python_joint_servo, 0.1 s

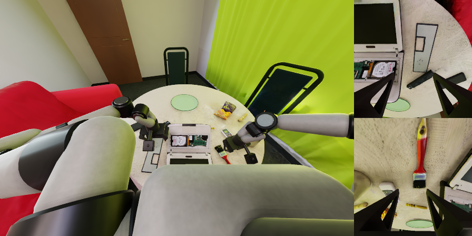R joints -56 75 -82 -120 -85 -42 -30, 335 -235 82, 14 1 -99, -29 96 -3, 63. L joints -9 76 -13 -143 -27 -49 -86, 344 173 156, 0 -2 -100, 2 100 -2, 89. Torso joints 600. Base. Camera 61 61 602, 70 1 -71, 0 -100 -1
right.servo_j([-0.973, 1.314, -1.428, -2.090, -1.482, -0.734, -0.531])
right.gripper.move(0.063)
left.servo_j([-0.150, 1.327, -0.226, -2.488, -0.474, -0.863, -1.508])
left.gripper.move(0.089)
torso.move(0.600)
base.move(0.000, 0.000, 0.000)

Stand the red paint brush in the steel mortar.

right.servo_j([-0.971, 1.271, -1.417, -2.059, -1.442, -0.785, -0.557])
right.gripper.move(0.064)
